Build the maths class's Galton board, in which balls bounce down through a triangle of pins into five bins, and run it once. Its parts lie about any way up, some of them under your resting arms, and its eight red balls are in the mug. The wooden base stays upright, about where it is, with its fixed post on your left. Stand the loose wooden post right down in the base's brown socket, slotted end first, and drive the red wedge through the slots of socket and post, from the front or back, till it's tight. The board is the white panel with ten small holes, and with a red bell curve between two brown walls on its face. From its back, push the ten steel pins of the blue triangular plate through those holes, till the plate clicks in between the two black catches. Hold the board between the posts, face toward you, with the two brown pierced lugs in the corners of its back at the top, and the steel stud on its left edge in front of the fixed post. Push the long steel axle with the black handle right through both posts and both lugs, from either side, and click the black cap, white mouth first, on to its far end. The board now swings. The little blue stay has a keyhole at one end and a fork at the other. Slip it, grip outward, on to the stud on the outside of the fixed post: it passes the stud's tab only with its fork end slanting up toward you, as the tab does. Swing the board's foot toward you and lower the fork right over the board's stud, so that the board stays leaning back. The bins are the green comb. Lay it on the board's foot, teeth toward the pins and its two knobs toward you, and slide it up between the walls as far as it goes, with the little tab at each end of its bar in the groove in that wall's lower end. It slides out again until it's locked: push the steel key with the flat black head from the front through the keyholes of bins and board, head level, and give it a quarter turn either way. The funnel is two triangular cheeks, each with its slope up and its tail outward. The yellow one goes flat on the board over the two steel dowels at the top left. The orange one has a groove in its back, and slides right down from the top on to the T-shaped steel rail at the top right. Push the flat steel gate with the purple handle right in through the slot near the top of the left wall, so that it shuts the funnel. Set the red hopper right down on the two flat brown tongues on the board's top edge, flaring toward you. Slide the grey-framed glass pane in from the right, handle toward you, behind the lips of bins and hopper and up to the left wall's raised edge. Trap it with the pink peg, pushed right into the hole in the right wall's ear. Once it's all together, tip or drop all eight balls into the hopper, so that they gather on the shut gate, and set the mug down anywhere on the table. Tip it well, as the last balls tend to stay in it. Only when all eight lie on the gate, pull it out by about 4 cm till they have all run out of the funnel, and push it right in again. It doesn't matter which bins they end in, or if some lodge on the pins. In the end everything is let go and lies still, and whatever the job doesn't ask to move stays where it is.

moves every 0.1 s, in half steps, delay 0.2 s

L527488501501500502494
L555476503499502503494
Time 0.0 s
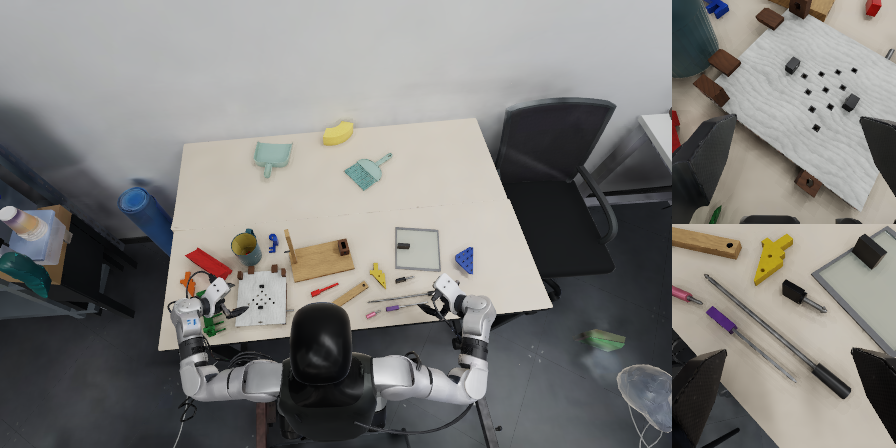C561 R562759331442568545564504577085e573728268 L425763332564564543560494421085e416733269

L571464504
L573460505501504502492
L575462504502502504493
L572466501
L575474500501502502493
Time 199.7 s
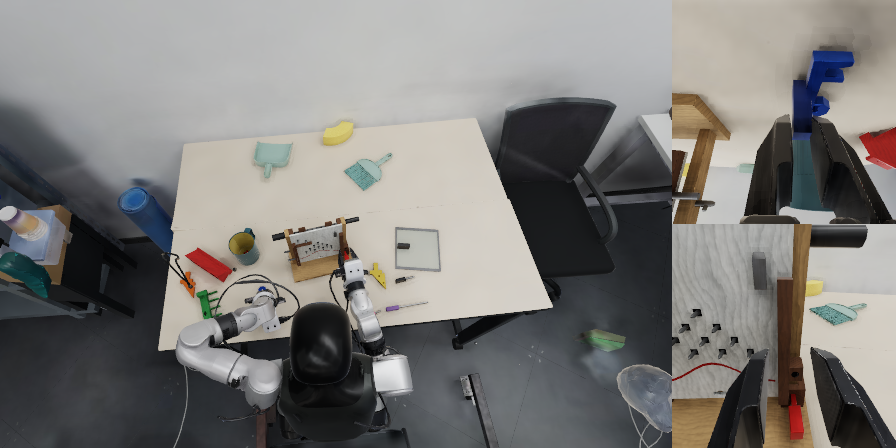C561 R502745361476507597597500524027e528758277 L442767335485583554404500472012e417706285

L506462488
L506486490
L504502494
hold
hold
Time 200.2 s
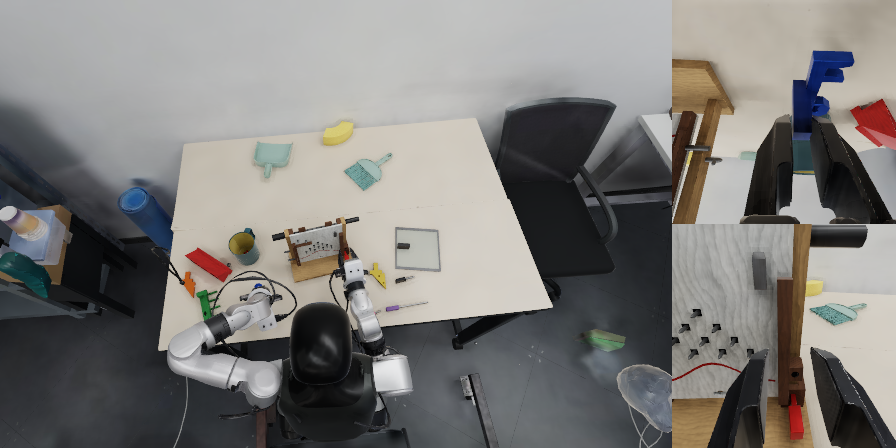C561 R502745361476507597597500524027e528758277 L442759333486583554404501473012e416702281

hold
hold
hold
hold
L498500501e500500500
L490498502500496500490e499498498
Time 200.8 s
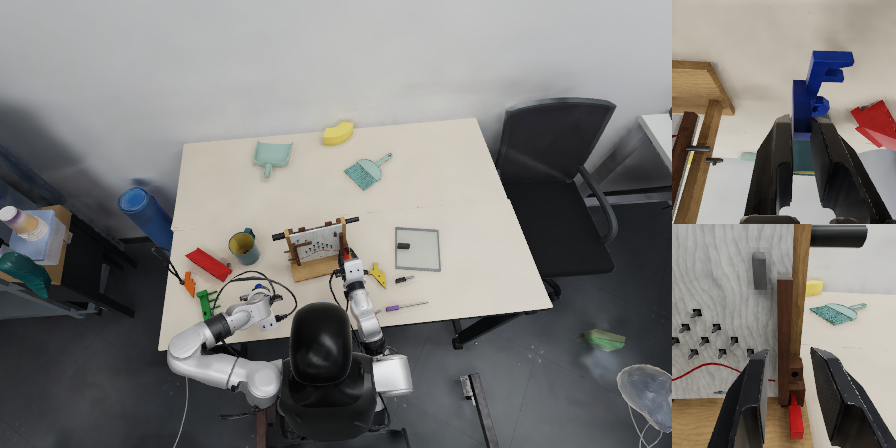C561 R502745361476507597597500524027e528758277 L442759333486584553404501473012e416701281

L479494503501490502490e500496496
L465488506502484504490e498492492
L454486506500480504490e498490490
L444484507499476503490e498488486
L436484501499472503490e496488482
L428482499500468500490e496490478
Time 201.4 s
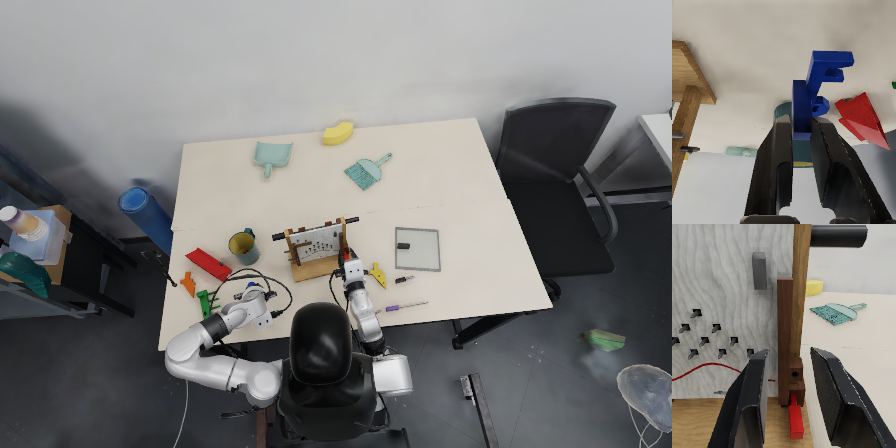C561 R502745361476507597597500524027e528758277 L435756335479583552407500463012e415700279

L425482496500464496490e495492476
L424480494502460490490e494494474
L428478492503458488490e493498472
L433478490505456482490e493504472
L438478490508456474490e493512470
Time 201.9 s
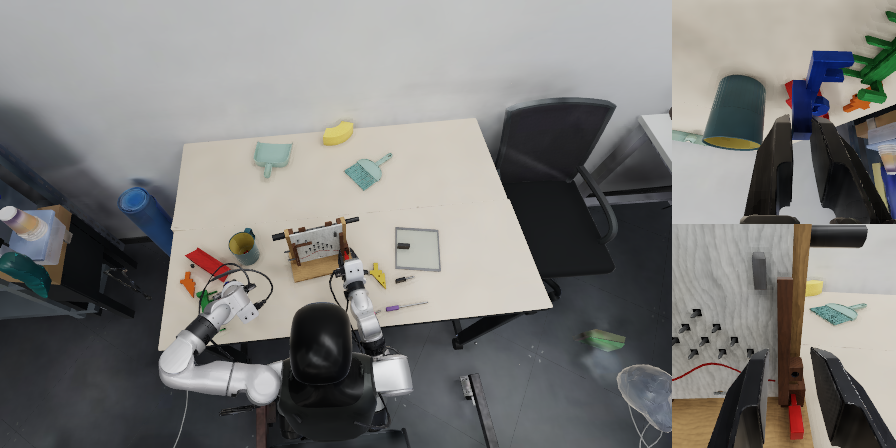C561 R502745361476507597597500524027e528758277 L419751334468583546421504439012e414699273

L444488485507456468490e492520469
L452506478503458461490e491530471
L463526473499462456490e491536477
L476532478501466451490e492538484
L490530489504470447490e493540490
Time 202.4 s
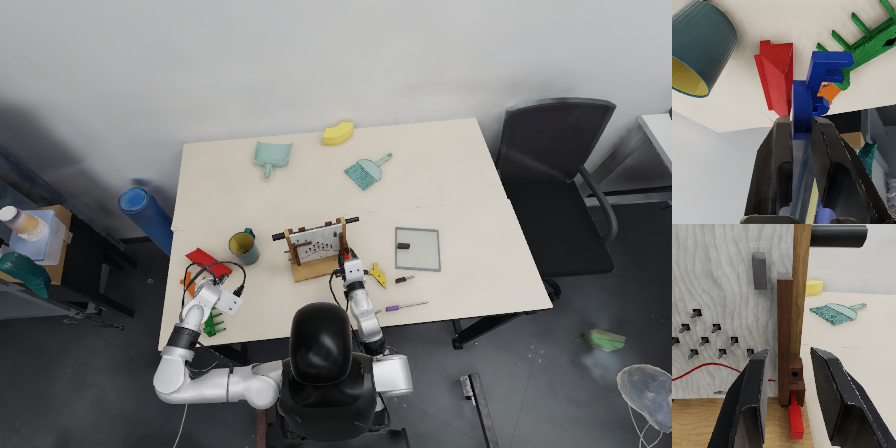C561 R502745361476507597597500524027e528758277 L407745332475585546449529419012e412703267

L505526502506476444490e495544498
L519524511508482443490e496546506
L531524519507488441490e499544512
L542518527509492440490e501544520
L552510535510498442490e502542528
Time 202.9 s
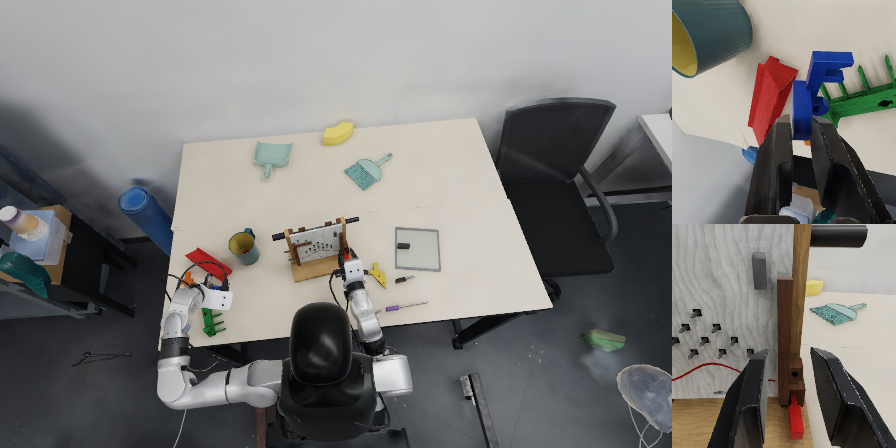C561 R502745361476507597597500524027e528758277 L408750334504586551483551416012e412714266

L558504539509502445490e505538533
L564498542511506448490e507534539
L568492545510510451490e509528542
L570484544510512455490e511524546
L569476543510514460490e513518547
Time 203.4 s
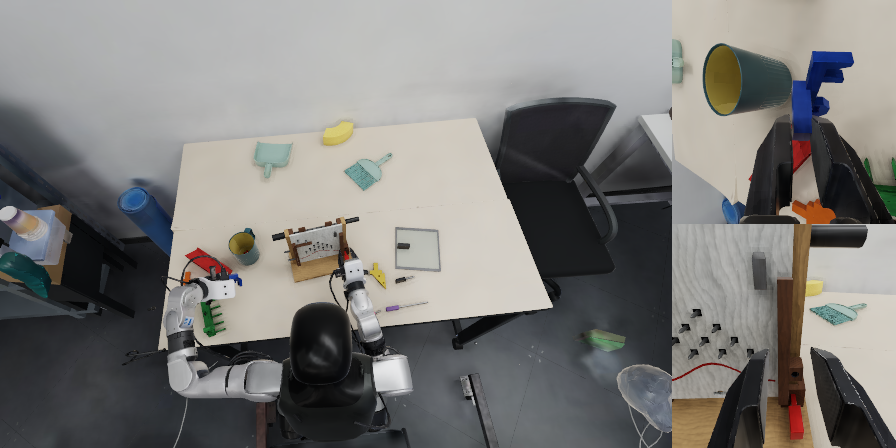C561 R502745361476507597597500524027e528758277 L421751344540570559508562422012e413723273

L567474539508516465490e514512544
L562470537508516470490e514506544
L557470531508514474490e513504541
L550472525508514479490e512502534
L543470521507512483490e510498531
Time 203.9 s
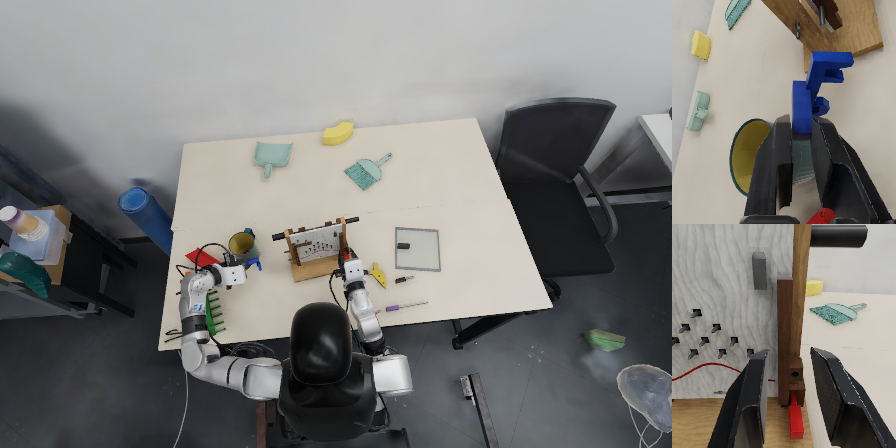C561 R502745361476507597597500524027e528758277 L436746353564551558518563425012e416728283

L535470519507510486490e509496524
L526476512505508491490e506494517
L515480508505506496490e503494512
L506486504e501494506
L503488501
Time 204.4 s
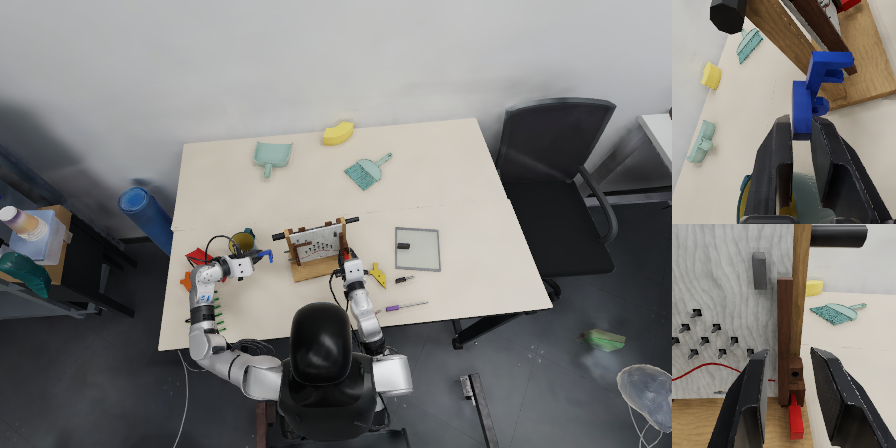C561 R502745361476507597597500524027e528758277 L444742357572543555519564425012e418728288

L501486502
L501486502
L501486502
L500490500
L500492500
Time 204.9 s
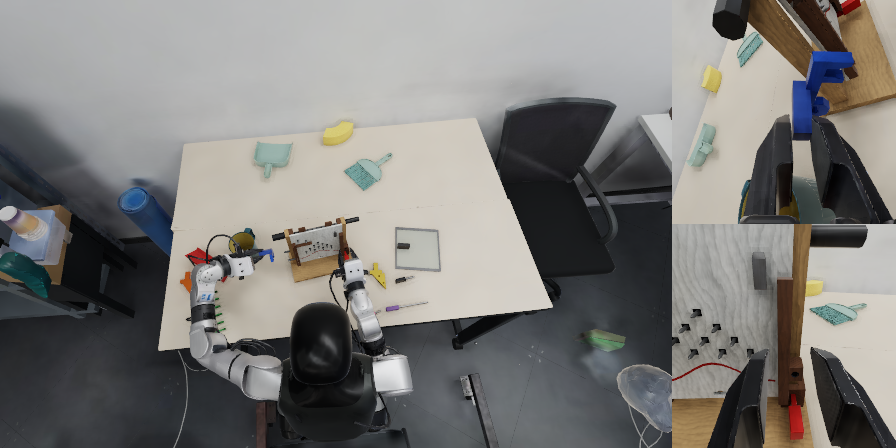C561 R502745361476507597597500524027e528758277 L444741357573542554519564426012e419728289

L500494500
L500496500
hold
hold
hold
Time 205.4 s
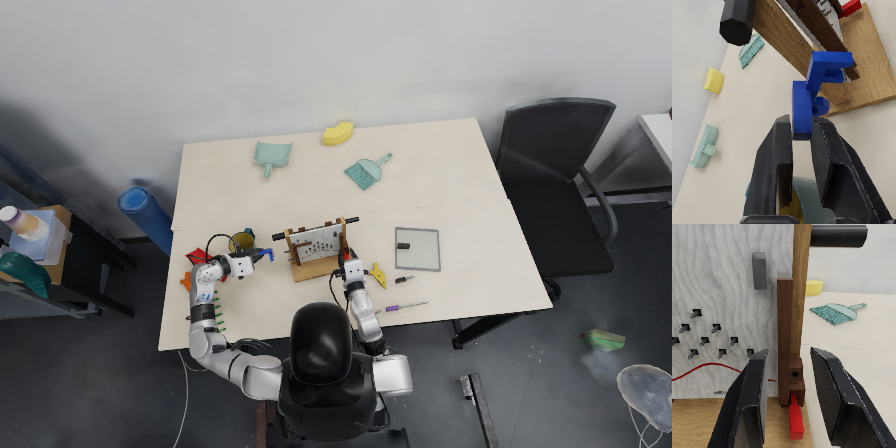C561 R502745361476507597597500524027e527758277 L444740357573542555518565426012e418728289

hold
R494504516 L507514506
R489504528 L513526509
R489506532 L514530511
R494506525 L513528509
R496504520 L513522509500502500490
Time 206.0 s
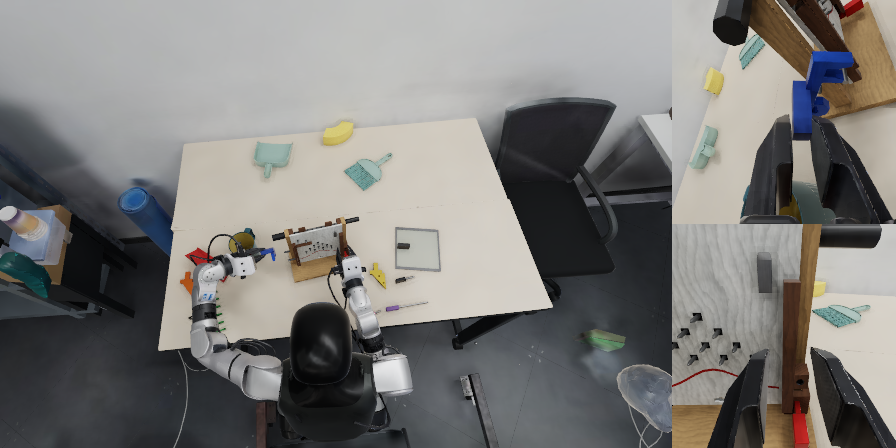C561 R500745365475506597597500525027e527757279 L446743358573541555519565426012e419729289

R496500515 L514520507
R495500513 L512518506
R497498512 L511516504
R497498508501500502473 L513512505
R497498504501498502473 L518508505
